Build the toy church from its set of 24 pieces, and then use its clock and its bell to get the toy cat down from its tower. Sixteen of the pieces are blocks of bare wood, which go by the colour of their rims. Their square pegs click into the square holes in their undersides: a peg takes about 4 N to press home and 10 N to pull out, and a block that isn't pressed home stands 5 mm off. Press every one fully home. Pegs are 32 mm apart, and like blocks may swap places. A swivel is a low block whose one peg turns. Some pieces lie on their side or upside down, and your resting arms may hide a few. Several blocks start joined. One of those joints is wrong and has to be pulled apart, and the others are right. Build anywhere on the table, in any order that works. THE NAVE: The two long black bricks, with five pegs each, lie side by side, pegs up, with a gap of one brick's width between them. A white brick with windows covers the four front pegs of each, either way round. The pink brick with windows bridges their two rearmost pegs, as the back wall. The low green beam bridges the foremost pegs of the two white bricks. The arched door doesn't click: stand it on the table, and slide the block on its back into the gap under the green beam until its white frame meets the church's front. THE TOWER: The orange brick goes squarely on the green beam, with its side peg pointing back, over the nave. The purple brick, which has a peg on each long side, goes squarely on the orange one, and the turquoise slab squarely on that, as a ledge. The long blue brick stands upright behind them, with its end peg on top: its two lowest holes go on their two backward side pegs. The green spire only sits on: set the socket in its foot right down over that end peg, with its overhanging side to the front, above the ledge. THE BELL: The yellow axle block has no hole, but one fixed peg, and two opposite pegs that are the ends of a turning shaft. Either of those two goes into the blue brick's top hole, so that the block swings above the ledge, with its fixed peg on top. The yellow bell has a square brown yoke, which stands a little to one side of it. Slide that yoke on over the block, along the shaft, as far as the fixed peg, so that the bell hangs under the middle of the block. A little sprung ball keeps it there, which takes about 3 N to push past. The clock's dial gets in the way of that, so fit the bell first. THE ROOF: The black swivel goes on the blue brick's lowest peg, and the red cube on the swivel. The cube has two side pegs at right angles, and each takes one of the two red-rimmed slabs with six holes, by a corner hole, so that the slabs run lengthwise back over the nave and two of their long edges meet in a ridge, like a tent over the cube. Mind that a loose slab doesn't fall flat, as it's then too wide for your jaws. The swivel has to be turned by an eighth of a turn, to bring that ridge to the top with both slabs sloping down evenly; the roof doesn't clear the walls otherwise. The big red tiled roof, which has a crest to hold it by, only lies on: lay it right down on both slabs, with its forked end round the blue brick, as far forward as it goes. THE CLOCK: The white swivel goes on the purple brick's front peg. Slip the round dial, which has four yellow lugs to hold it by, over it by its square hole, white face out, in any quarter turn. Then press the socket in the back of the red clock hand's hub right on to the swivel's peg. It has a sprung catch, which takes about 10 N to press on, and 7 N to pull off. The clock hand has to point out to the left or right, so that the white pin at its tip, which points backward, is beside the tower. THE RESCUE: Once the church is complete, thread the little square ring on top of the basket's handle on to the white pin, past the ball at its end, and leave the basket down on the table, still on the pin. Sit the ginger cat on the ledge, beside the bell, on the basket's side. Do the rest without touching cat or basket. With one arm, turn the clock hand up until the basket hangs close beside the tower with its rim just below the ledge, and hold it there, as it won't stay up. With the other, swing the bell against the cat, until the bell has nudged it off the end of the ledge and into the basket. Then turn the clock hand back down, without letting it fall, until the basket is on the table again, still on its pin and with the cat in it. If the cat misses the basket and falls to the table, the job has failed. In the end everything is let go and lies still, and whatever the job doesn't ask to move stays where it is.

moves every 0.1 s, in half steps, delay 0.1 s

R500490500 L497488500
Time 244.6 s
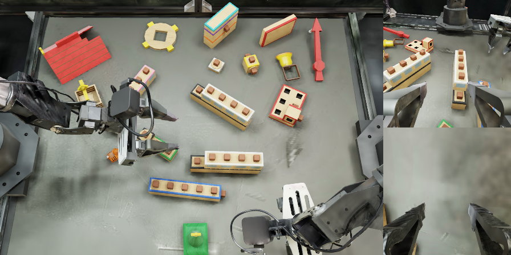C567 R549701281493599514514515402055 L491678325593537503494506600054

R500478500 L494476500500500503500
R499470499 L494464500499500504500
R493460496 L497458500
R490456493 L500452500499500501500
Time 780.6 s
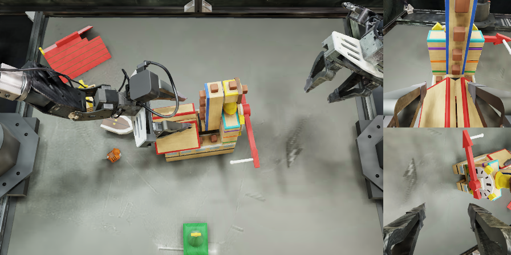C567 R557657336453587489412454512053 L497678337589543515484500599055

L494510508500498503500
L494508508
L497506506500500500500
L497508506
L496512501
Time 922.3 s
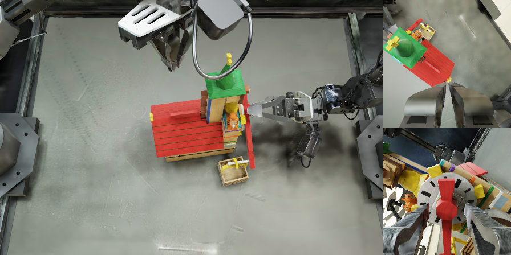C567 R526678337401501484493589545044 L492628333508594466564522574002

L501514533480476508500
L501512533480476508500
L501514533479476510500
L502516534477476508500
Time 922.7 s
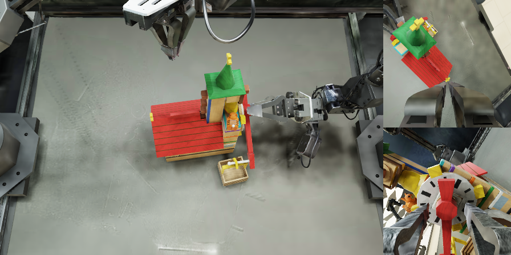C567 R526678337401501484493589545044 L491628339510590458551532580002

L502514534477478508500
L508518531476478507500
L512522527474480508500
L515522524474482508500
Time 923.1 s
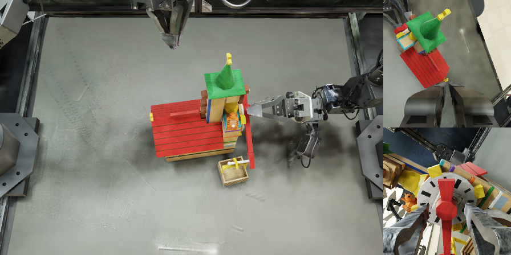C567 R526678337401501484493589545044 L492629344514585449539543582002

L518526521474484508500
L521526519474488505500
L524524519476488504500
L518518510483492503500
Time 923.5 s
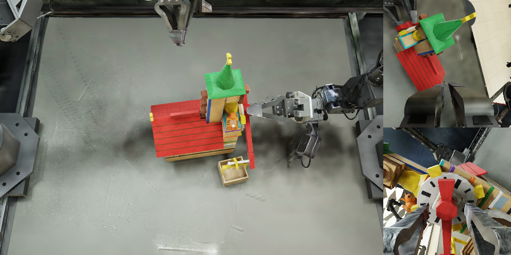C567 R526678337401501484493589545044 L494633348515578439528556578002

L518518510484494501500
L521520507484494501500
L524526510480492503500
L524526513480492503500
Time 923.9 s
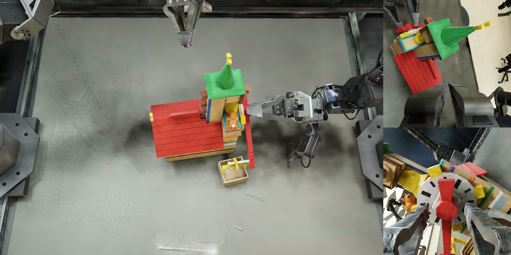C567 R526678337401501484493589545044 L497636349516572432524564573002

L525526512480494503500
L525524509482496501500
L523526506482496501500
L524526507480496503500
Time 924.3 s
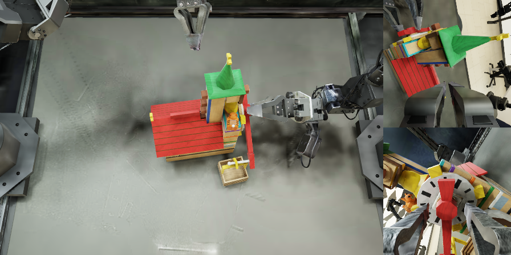C567 R526678337401500484493589545044 L501641350517565426519571567002

L518518507484496501500
L517520509484496501500
L518522507483496500500
L520524509482494501500
